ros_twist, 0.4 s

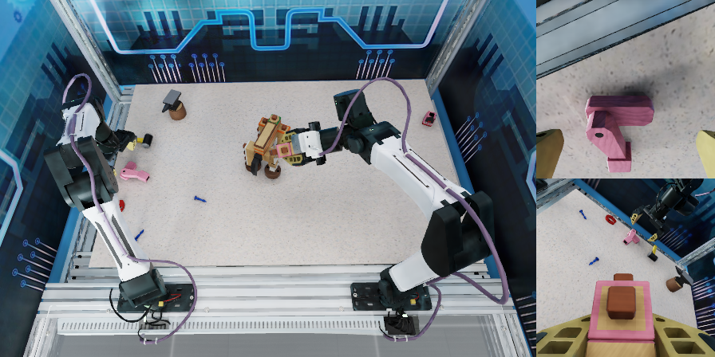R 299 -35 256, 6 92 -39, 81 19 56, 31. L 404 464 59, 3 -1 -100, 93 -37 3, 92. Camera -165 -2 933, 49 1 -87, -1 -100 -2

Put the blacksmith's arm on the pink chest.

right_twist: {linear: {x: 0.000, y: 0.000, z: 0.000}, angular: {x: 0.00, y: 0.00, z: 0.00}}
right_gripper: {position: 0.017}
left_twist: {linear: {x: -0.007, y: -0.009, z: -0.038}, angular: {x: -0.02, y: 0.02, z: 0.01}}
left_gripper: {position: 0.093}
